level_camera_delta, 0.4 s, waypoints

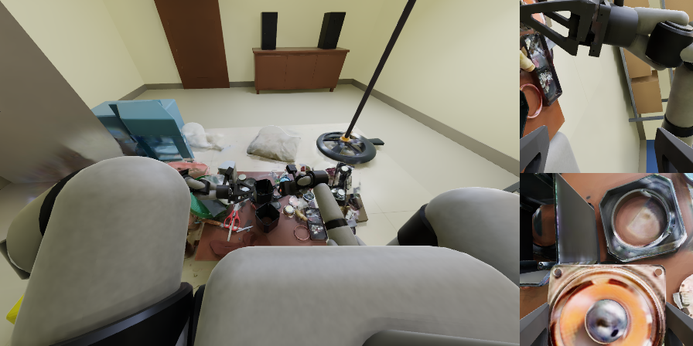R 126 599 458, -36 83 43, 93 27 27, 63. L -41 488 364, 98 19 11, 21 -94 -25, 62. Base. Camera 737, 0 72 70, 100 0 0

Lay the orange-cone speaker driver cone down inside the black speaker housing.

R493488485493503530459 L500500500500500500501 B500500500
